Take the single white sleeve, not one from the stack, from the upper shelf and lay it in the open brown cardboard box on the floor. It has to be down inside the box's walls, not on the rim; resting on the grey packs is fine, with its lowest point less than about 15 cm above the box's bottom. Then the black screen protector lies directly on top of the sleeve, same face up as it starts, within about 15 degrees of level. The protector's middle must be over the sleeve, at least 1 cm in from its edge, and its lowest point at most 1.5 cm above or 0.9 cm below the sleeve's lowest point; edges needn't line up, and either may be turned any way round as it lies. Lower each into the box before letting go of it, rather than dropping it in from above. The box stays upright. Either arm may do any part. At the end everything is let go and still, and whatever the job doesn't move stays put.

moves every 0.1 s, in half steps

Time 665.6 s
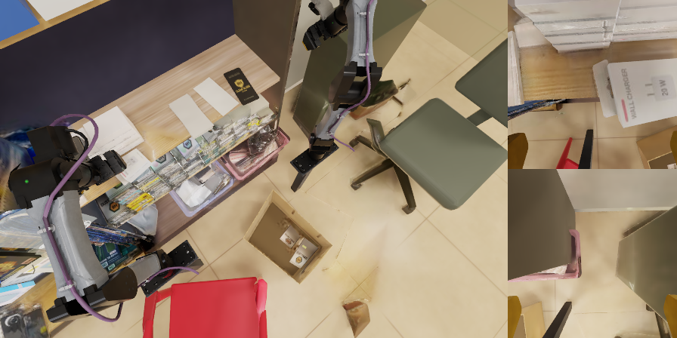C570 R559654436471588537579501561093 L390652307478592533583500556093

R503502476502504501500
R505502454502508501500
R507500413505514503500
R511484387512520503500
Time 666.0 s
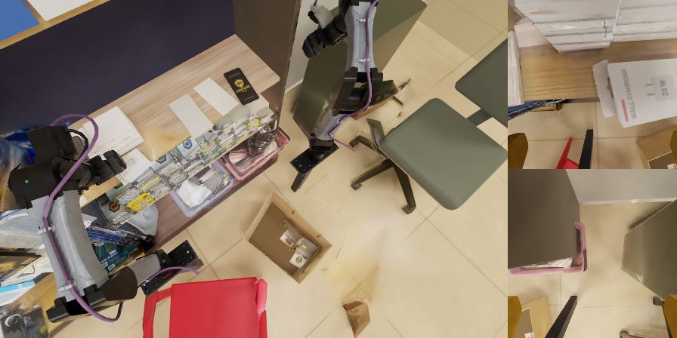C570 R559658428471589534580503560093 L390652307478592533583500556093

R507482359514524504500
R500486350513524506500
R471498356507514507500
R447508364500506504500
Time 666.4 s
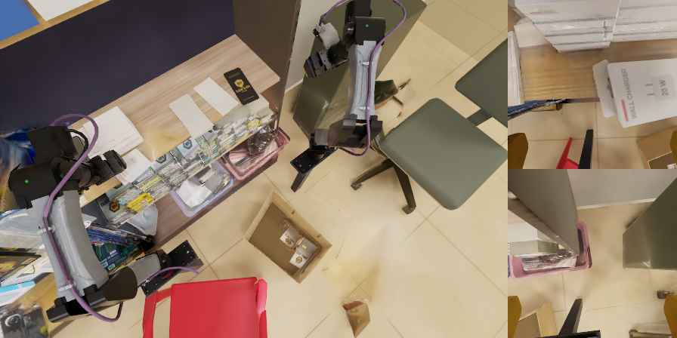C570 R559654408473585546585498553093 L390652307478592533583500556093

R432512393493496503500
R436514416489496503500
R449514441488502500500
R451516454491504499500
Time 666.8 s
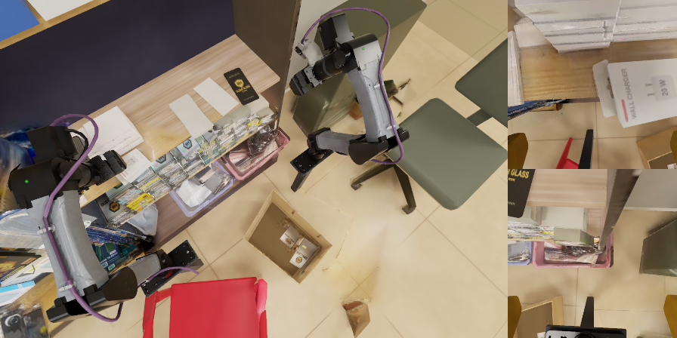C570 R542655391464584539574500567093 L390652307478592533583500556093

R445514459492504498500
R438510467497504498500
R410510478497504498500
R384512490498504496500
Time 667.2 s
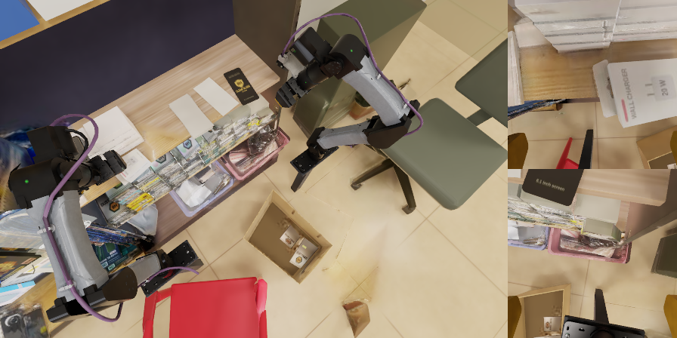C570 R529659382464588530565501576093 L390652307478592533583500556093

R360512515497510498500
R345504534496516502500
R340496547498518508500
R339492549498516511500
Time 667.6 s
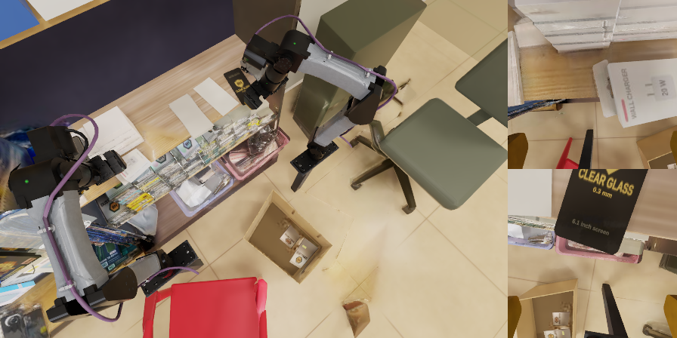C570 R505666386473593524567500574093 L390652307478592533583500556093

R339492544496512510500
R337496543493510507500
R354500535492508505500
R374502526491506504500
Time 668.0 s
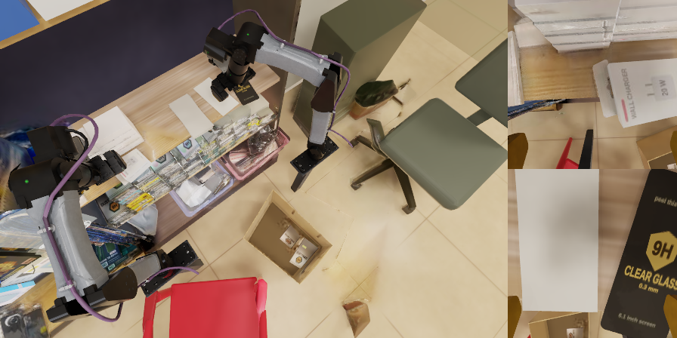C570 R479668394474594523570502572093 L390652307478592533583500556093

R411500511490504501500
R442500502489504498500
R473502490489504495500
R490504487490502494500
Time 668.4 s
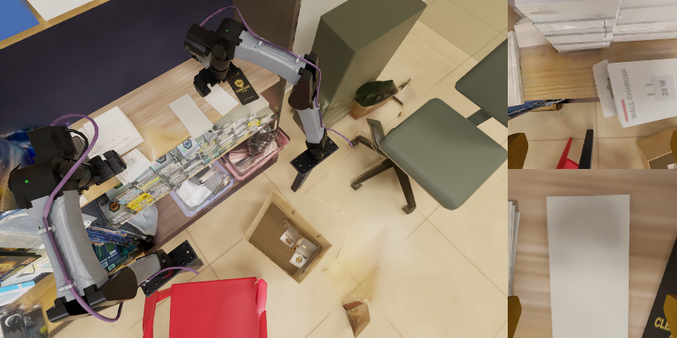C570 R467668398472593522571505570093 L390652307478592533583500556093

R499504486490502494500
R505502484491502495500
R507502485493502496500
R507502485493502496500
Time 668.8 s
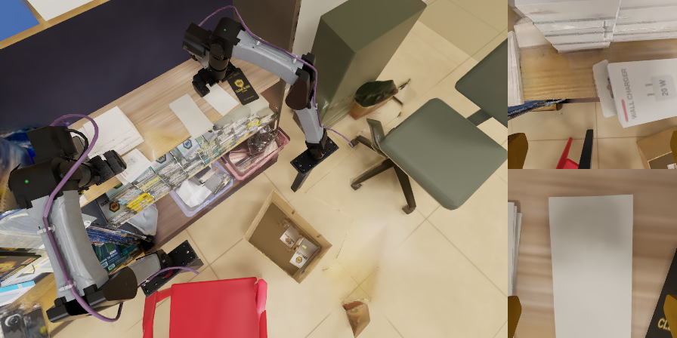C570 R466669397473594521571505570093 L390652307478592533583500556093

R507502485493500496500
R507502485493500496500
R506502487493500496500
R506500487495500497500
R506500487495500497500
R505500489495500497500
R506502487495500497500
R506500487495500497500
R505502489495500497500
R505500489495500497500
R506500487495500497500
R505500489495500497500
R505502489495500497500
R506500487495500497500
R506500487495500497500
R505502489495500497500
R505500489495500497500
R506502487495500497500
R506500487495500497500
R506502487495500497500
R505500489495500497500
R506506487494500494500
R506510487495498492500
R506518487495498490500
R506526487493496489500
R507534485492496486500
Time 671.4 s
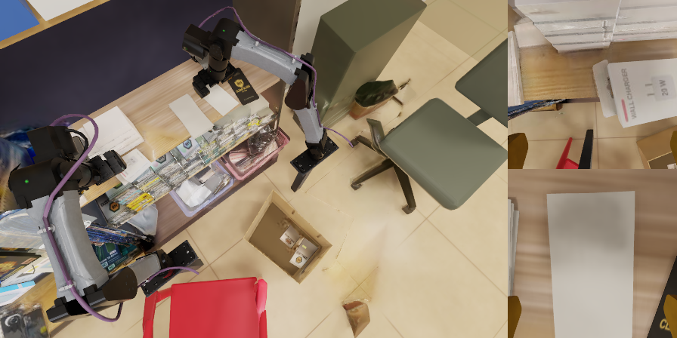C570 R466670397474594520571505570093 L390652307478592533583500556093

R508538486492498483500
R508544486490498482500
R509548485491498480500
R512546484491498480500
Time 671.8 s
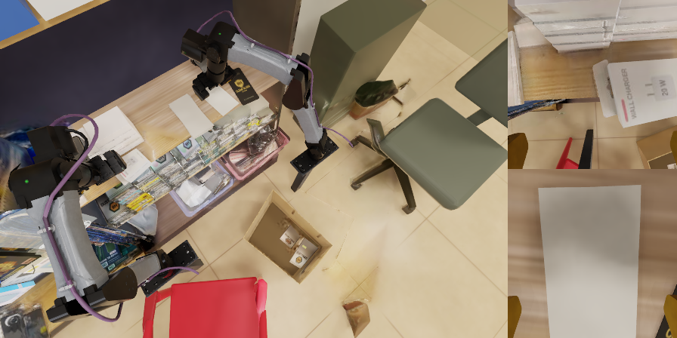C570 R466674397478596519571503570093 L390652307478592533583500556093

R514544485490498482500
R512542484492498483500
R512540484492498483500
R510538487492498483500
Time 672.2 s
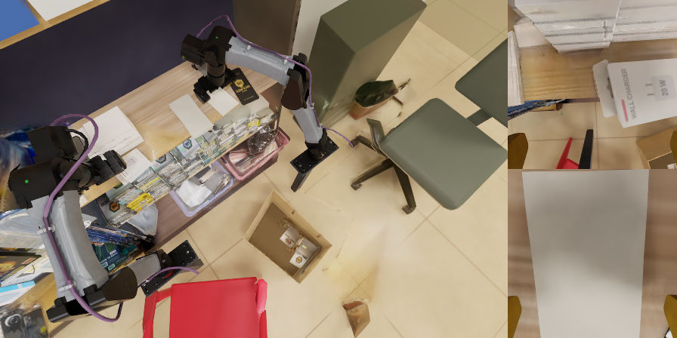C570 R467678397482597517571501570093 L390652307478592533583500556093

R508536486491498485500
R509536485491498485500
R511534486492498486500
R511534486492498486500
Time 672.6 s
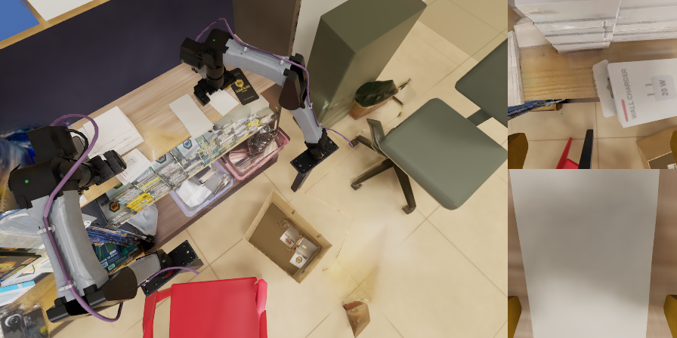C570 R467681397485597516571499570093 L390652307478592533583500556093

R511536486492498483500
R511536486492498483500
R511536486491498485500
R510534487492498486500
R510534487492498486500
R511534486492498486500
R511536486491498485500
R511536486492498483500
R513536487493498484500
R511536486492498486493
R511536486492498486493
R513536487492498483486
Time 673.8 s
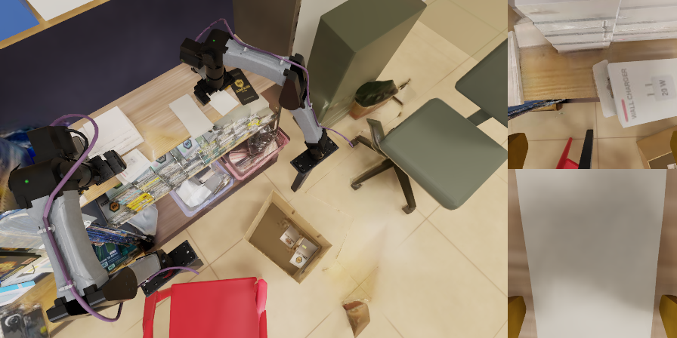C570 R466681396484597515571501570085 L390652307478592533583500556093

R516536489493498484490
R515536488493498484490
R515536488493498484493
R516536489493498484494
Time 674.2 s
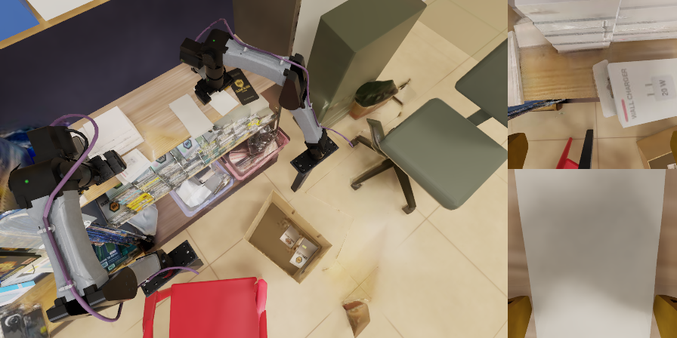C570 R466681396484597515571501570079 L390652307478592533583500556093

R516536489492498483494
R516536489492498483504
R516536489493498484500
R515536488493498484500
R516536489492498483500
R516536489492498483500
R516536489493498484500
R508518495496500491500
R502500501501500498500
R503482499503500502500
R506464499506500506500
R508436498509498512500
R512410496513498517500
R534400476513496517500
R557398453512494515500
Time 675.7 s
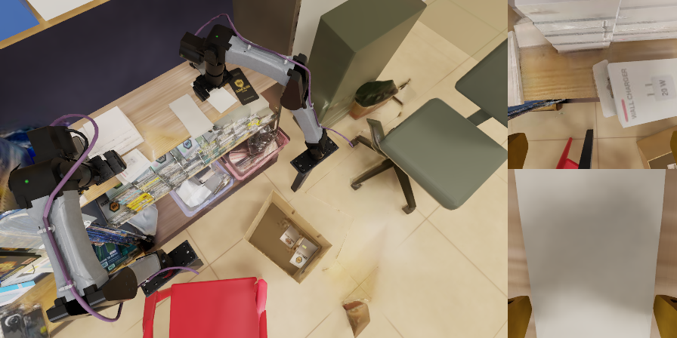C570 R465674396477596518570504571079 L390652307478592533583500556093

R589418423507492507500
R608448404504492498500
R620478388501492491500
R620492381502494489500
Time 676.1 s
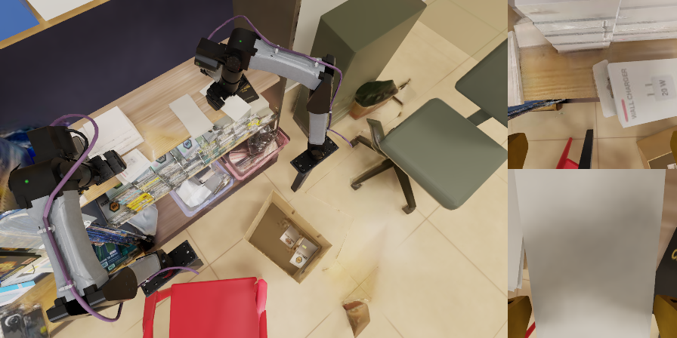C570 R479667379475595516564504577079 L390652307478592533583500556093

R616502372502496489500
R610504370502498492500
R603514371502500492500
R596520374502504492500
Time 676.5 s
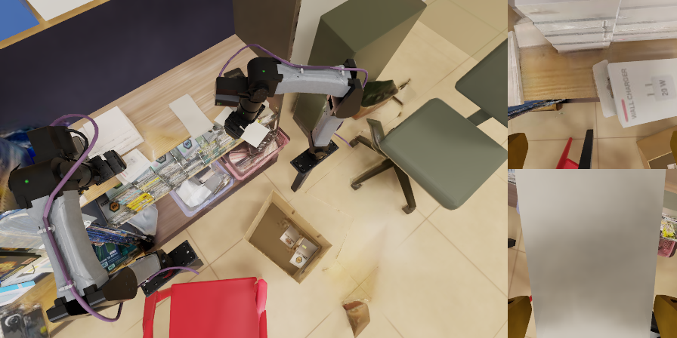C570 R493669354476596513555503583079 L390652307478592533583500556093

R591528375503506495500
R584532378505510496500
R580532380504510498500
R573530381504512500500
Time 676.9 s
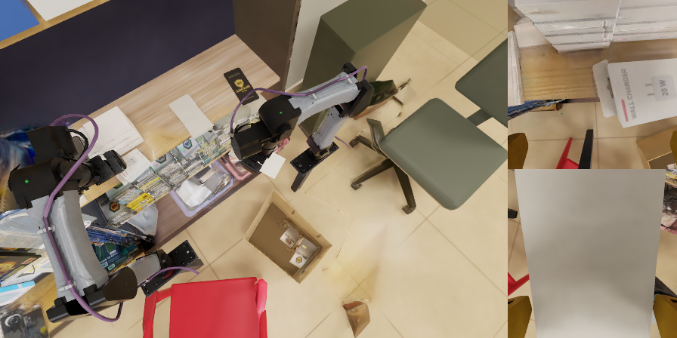C570 R505676328478597510549502587079 L390652307478592533583500556093

R569536383504512500500
R563546382504512500500
R556566386506514499500
R553576387506512501500
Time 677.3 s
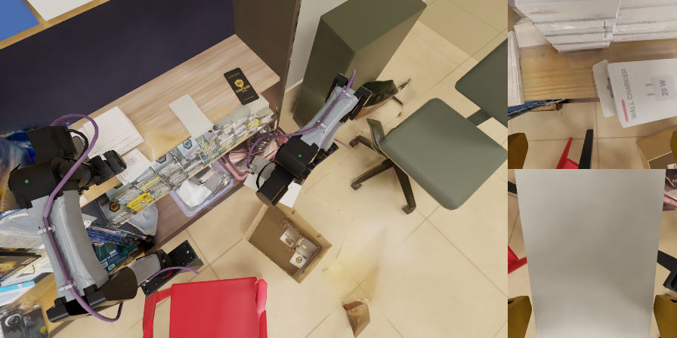C570 R516682309481598510546500589079 L390652307478592533583500556093

R549590394504510505500
R547602400501508506500
R541620417501508506500
R537632429499508506500
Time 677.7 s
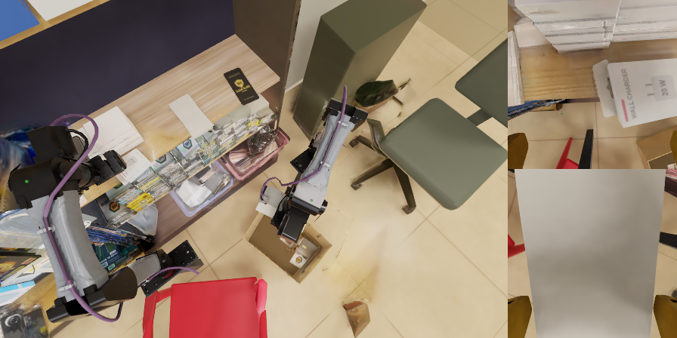C570 R526701290482598512544498590079 L390652307478592533583500556093

R531646449499506506500
R527652460498504508500
R523658474496504507500
R520660479493504507500
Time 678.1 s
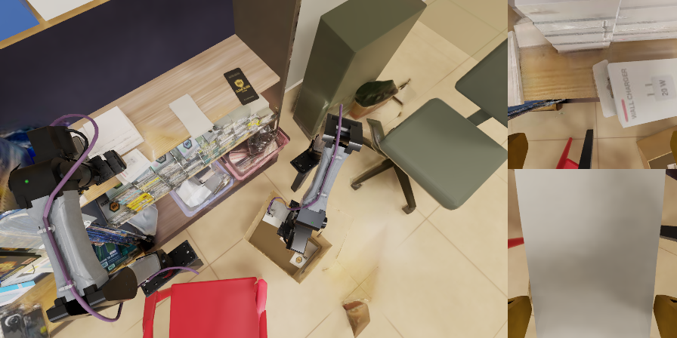C570 R533727286482597514543495590079 L390652307478592533583500556093

R517660484493504507500
R515660483493502507500
R512662481493502507500
R510664483491502506500
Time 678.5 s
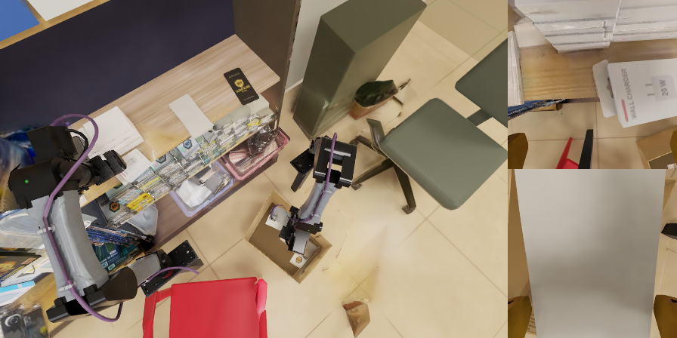C570 R537754287482597514543495590079 L390652307478592533583500556093

R507664485491502506500
R504662486491502506500
R501662487493502507500
R496662483493502507500
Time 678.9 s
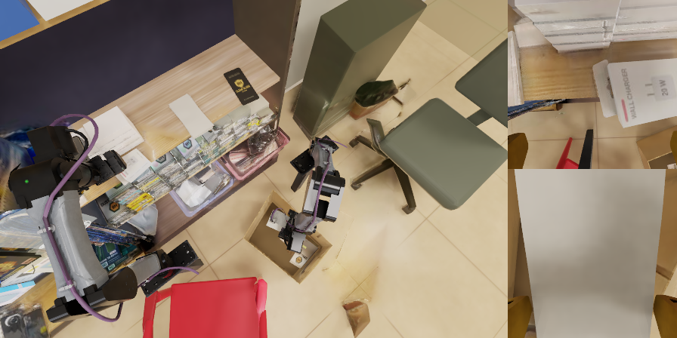C570 R539781289482597514542495590079 L390652307478592533583500556093

R492660474490502508500
R490660475491502506500
R492648483494502506500
R494638491497502505500
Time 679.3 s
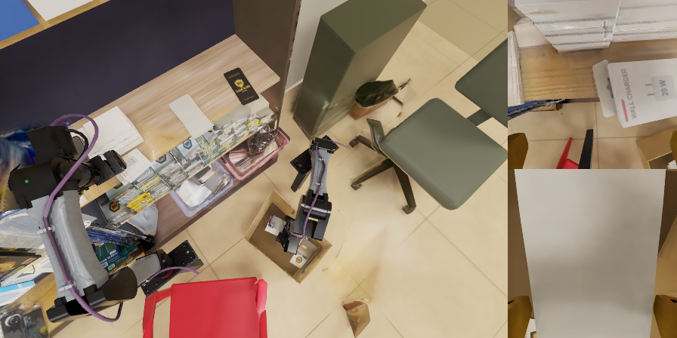C570 R538808286480598511542499591079 L390652307478592533583500556093

R496616500
R498602503
R499582509
R500570512505502503500
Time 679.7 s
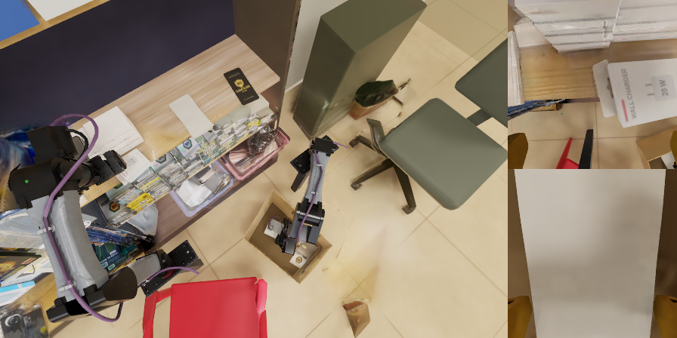C570 R537824284480598508542502591079 L390652307478592533583500556093

R501554517505502503500
R503544518508502502500
R504534521508502502500
R502528520508502502500
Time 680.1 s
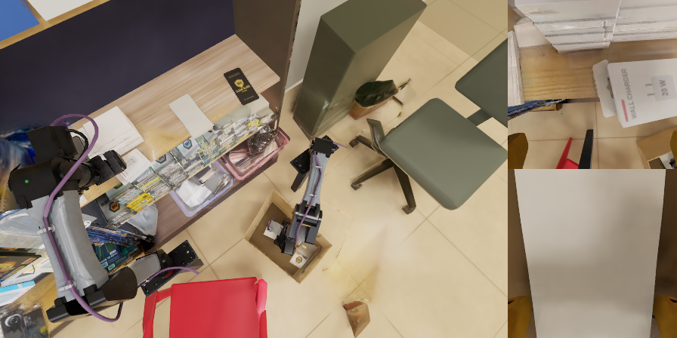C570 R537830283479598506542503591079 L390652307478592533583500556093

R503520525511502502500
R505518526511502502500
R504514528511502502500
R506510529511502502500
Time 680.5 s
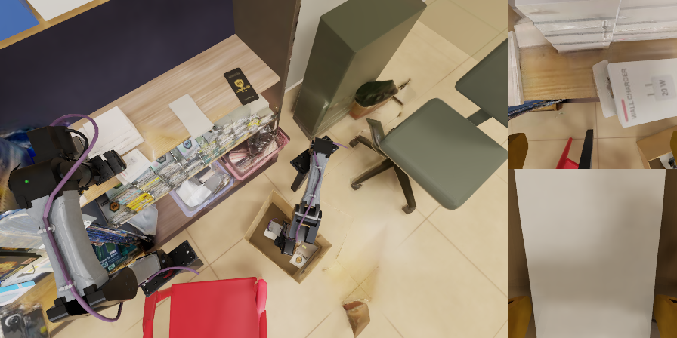C570 R537832282479598506542504590079 L390652307478592533583500556093

R504510531511502502500
R506508529511502502500
R504508531511502502500
R504508531511502502500
R504510531511502502500
R504508531511502502500
R504508531511502502500
R506508529511502502500
R506508529511502502500
R504508531511502502500
R504508531511502502500
R506508529511502502500
R504510531511502502500
R506508529511502502500
R504508531511502502500
R504508531511502502500
R506508529511502502500
R506508529511502502500
R504508531511502502500
R504510531511502502500
R504510531511502502500
R506508529511502502500
R506508529511502502500
R504508531511502502514
R506508529511502502512
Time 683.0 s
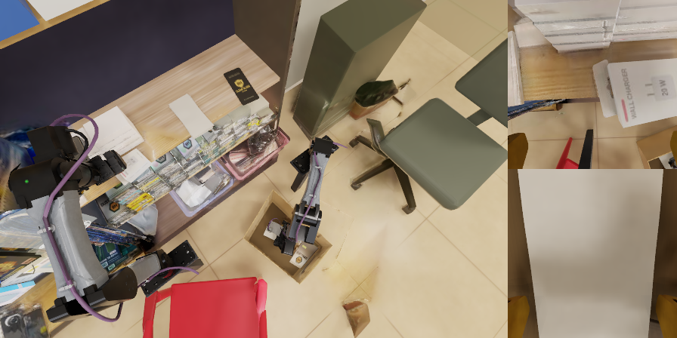C570 R537832282479598506542504590087 L390652307478592533583500556093

R504506531511502502510
R504504531511502502500
R504496531511502502500
R504488531511502502500
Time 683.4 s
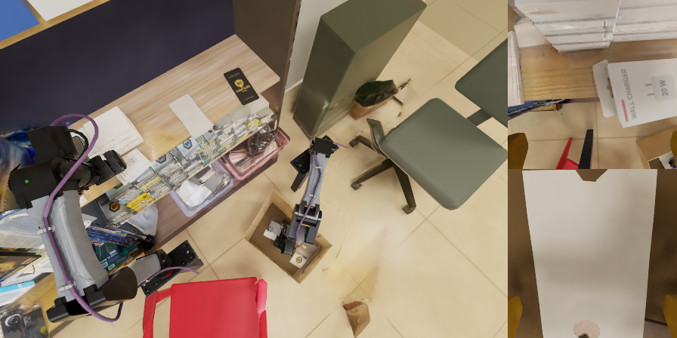C570 R537832283479598506542503590092 L390652307478592533583500556093

R505464526511502502500
R501438514508502502500
R496394495
R490362475
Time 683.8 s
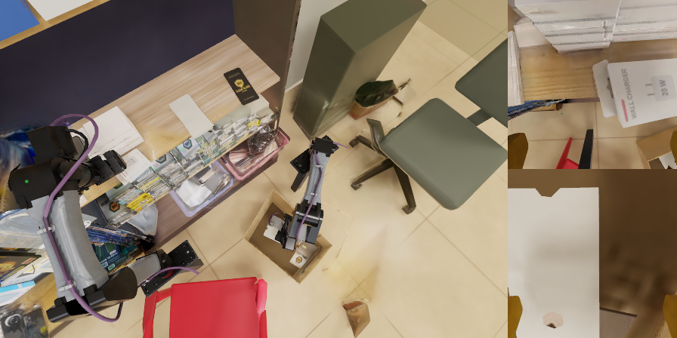C570 R539824290481597512542497591092 L390652307478592533583500556093

R488336469497502505500
R491324473497502505500
R495320490
R498320508508502502500
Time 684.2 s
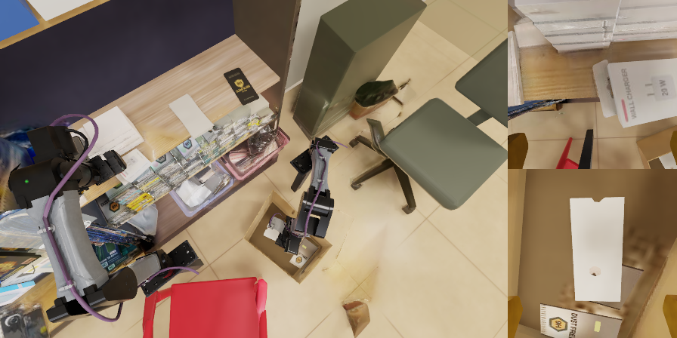C570 R537797282479598504542506590092 L390652307478592533583500556093

R501324524514504499500
R502326532517504499500
R496324537519504500500
R493324550520506498500
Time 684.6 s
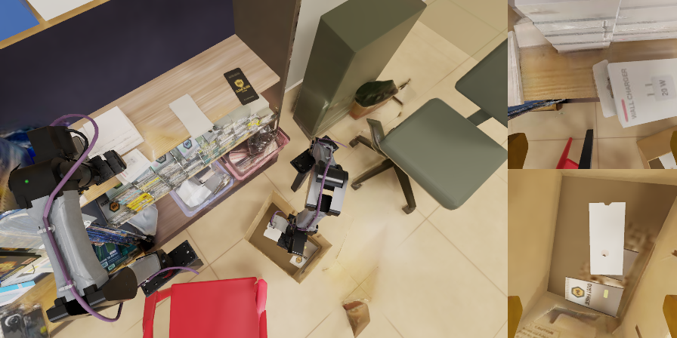C570 R536769279478598501542509590092 L390652307478592533583500556093

R488326558523508497500
R481328568524510499500
R478330574525510497500
R477326568525510497500
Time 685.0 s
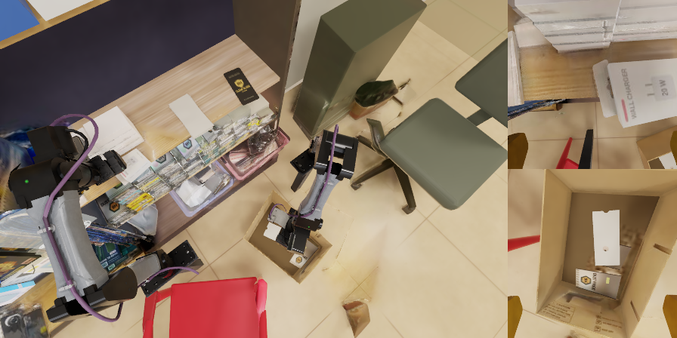C570 R533746281478598502546509588092 L390652307478592533583500556093

R473320563523508497500
R474318566523508497500
R473322587524508496500
R473328601524508496500
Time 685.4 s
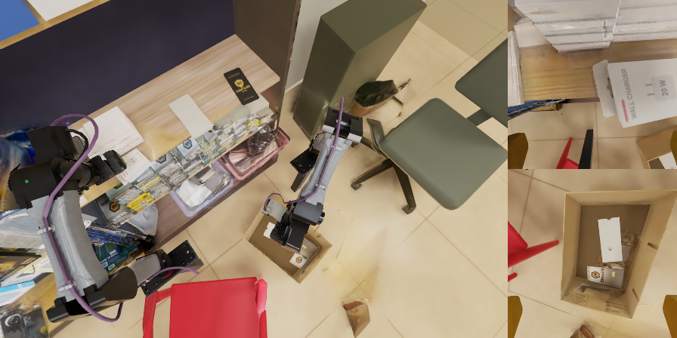C570 R526716283478597503552510585092 L390652307478592533583500556093

R470338625525510497500
R468344636525510497500
R467358653524510499500
R464370666524510499500
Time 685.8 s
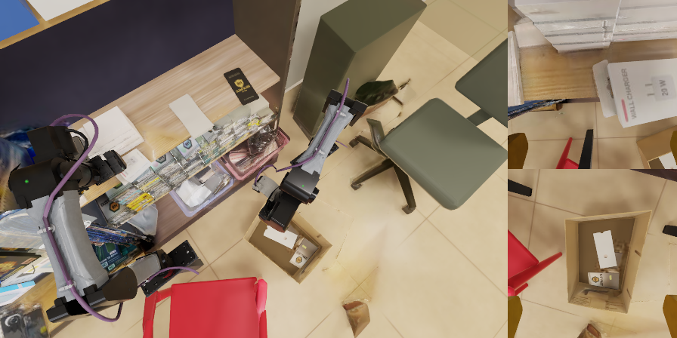C570 R519696295478597505559509580092 L390652307478592533583500556093

R465388680523510500500
R464400682522510499500
R466416686522508499500
R467428684519506500500
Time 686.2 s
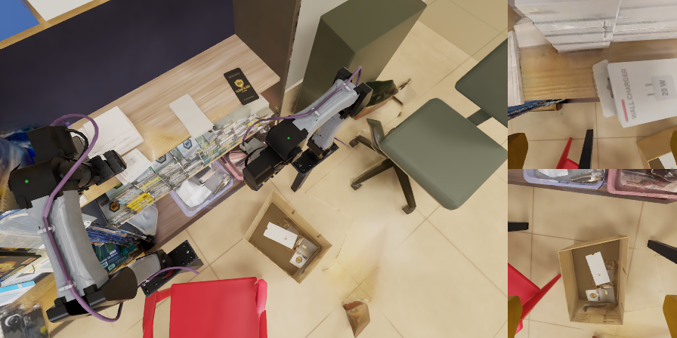C570 R509681319477597511569508572092 L390652307478592533583500556093

R469436680519504500500
R469436676516502501500
R470440672514502499500
R472444668513500501500
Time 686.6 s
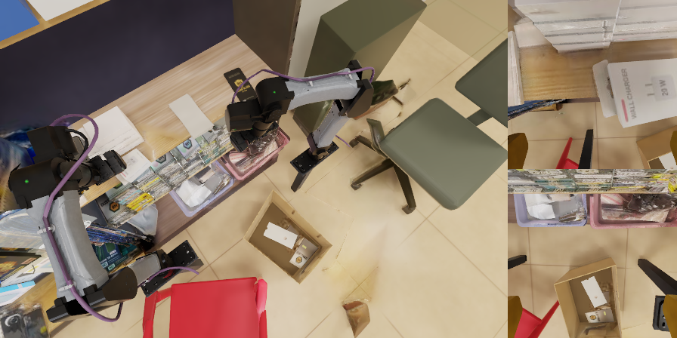C570 R499672352476595519578507563092 L390652307478592533583500556093

R475456663510500499500
R474468658507500497500
R470482653503502495500
R469492650500502496500
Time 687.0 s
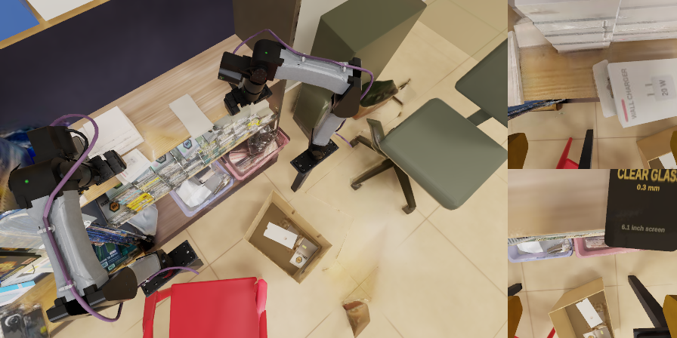C570 R495668380479595524584504554092 L390652307478592533583500556093

R468496636499502502500
R466496625499502506500
R469496601499500506500
R470494583499498506500
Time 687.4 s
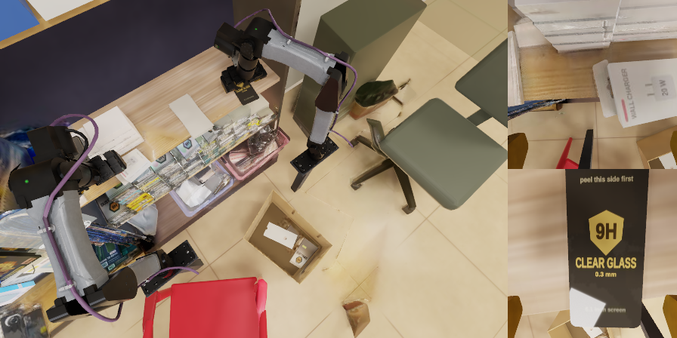C570 R492670401482595525587504548092 L390652307478592533583500556093

R476494558499498506500
R481492542500498507500
R485490524500496507500
R487488513500496507500
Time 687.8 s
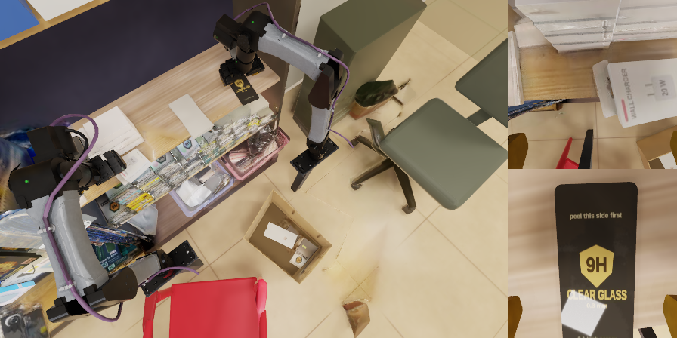C570 R491671407482595525588504547092 L390652307478592533583500556093

R489488507500496504500
R489490507
R491492506
R495494504
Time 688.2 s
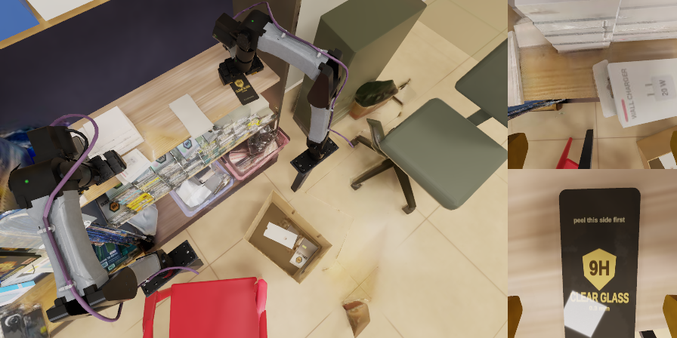C570 R490670408481595525587505548092 L390652307478592533583500556093

R495492504
R495492504
R495492504
R495492504
R495494504
R498496503
hold
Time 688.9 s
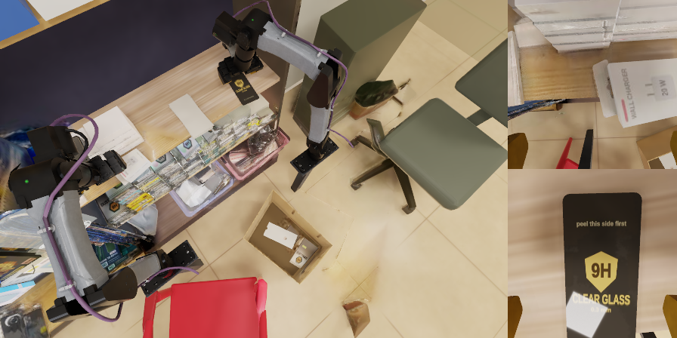C570 R489669408480595525587506549092 L390652307478592533583500556093

hold
hold
R502504501
R504508500498502499500
R507516500496502495500
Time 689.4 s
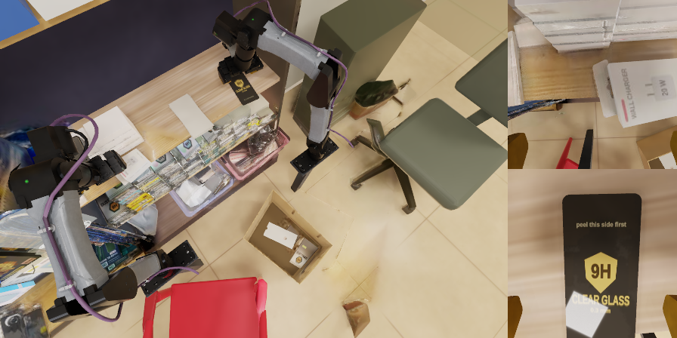C570 R489669408479595524587506549092 L390652307478592533583500556093

R509524501495502492500
R507534500495502490500
R508540498493502489500
R508546495492500486500
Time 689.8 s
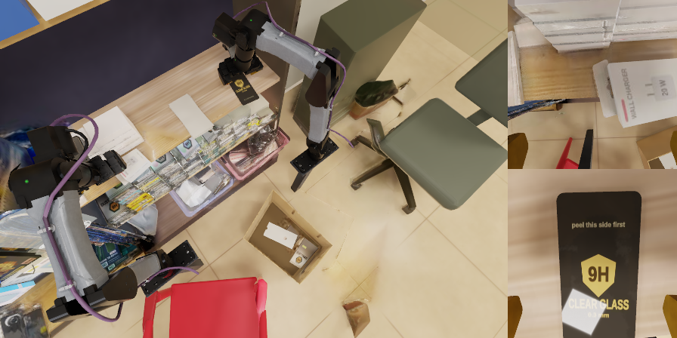C570 R490672409482596523587505548092 L390652307478592533583500556093

R508546495492500486500
R508544495491500488500
R508542495491500488500
R508540495493500489500
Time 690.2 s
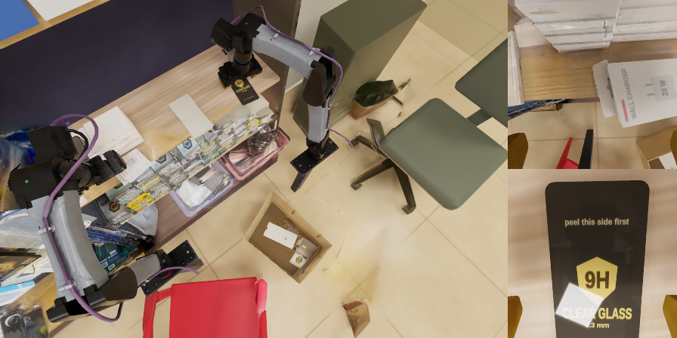C570 R490676409486597520588503548092 L390652307478592533583500556093

R508538495493500489500
R509538496493500489500
R508536495493500489500
R509536494493500489500
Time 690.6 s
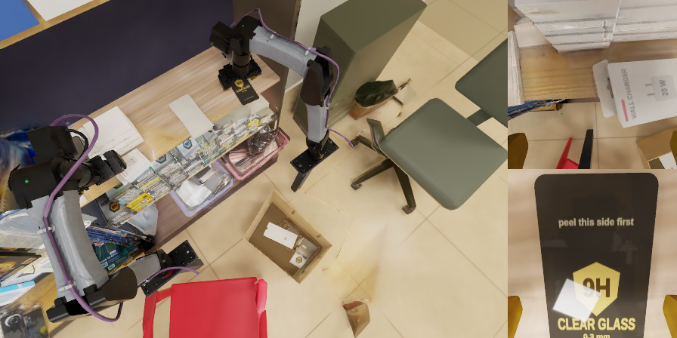C570 R490680409489598518588501548092 L390652307478592533583500556093

R509536494493502489500
R510536495493502489500
R511536493493500489500
R511536493495500490500
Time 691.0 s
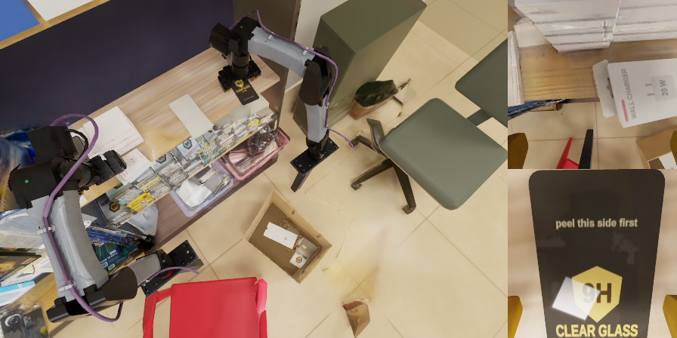C570 R490681409490598517588500548092 L390652307478592533583500556093

R511534493495500490500
R510534492495500490500
R510534492495500490500
R510534492495500490500
R510534492495500490500
R510534492495500490500
R510534492495500490500
R510534492495500490486
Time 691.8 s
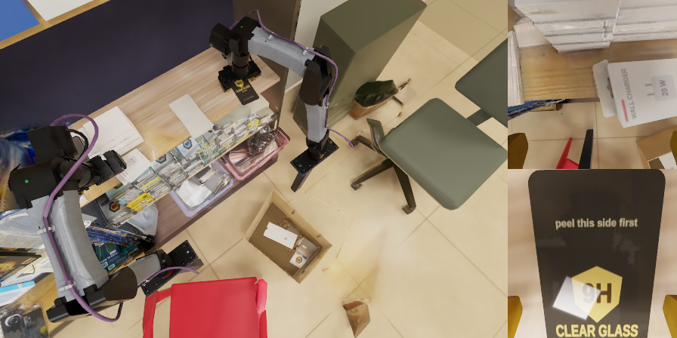C570 R490681409490598517588501548089 L390652307478592533583500556093

R510536492495500490486
R510536492494500487482
R510534492493500489490
R511534490493500489490
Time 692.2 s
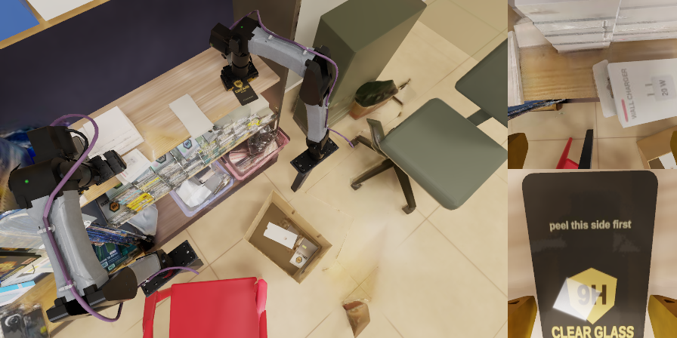C570 R490681409490598517588501548071 L390652307478592533583500556093

R511536490493500489493
R511536490493500489494
R511536490493500489494
R511536490494500487504
R511536490493500489500
R511536490493500489500
R511536490493500489500
R511536490493500489500
R511536490493500489500
R505518496497500493500
R502500501501500498500
R503482499502500501500
R506462499504500505500
R508436495507500507500
